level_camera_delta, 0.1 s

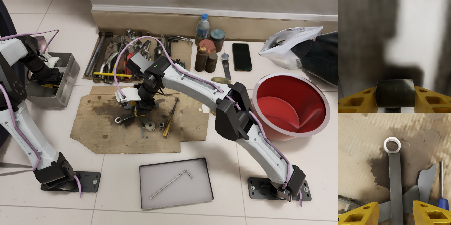R -143 658 360, -51 85 -15, -37 -6 93, 35. L -510 693 497, 0 100 6, 100 0 -2, 33. Camera 722, -2 89 46, 100 2 0

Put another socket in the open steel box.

R490514498500500500506 L500500500500500500513
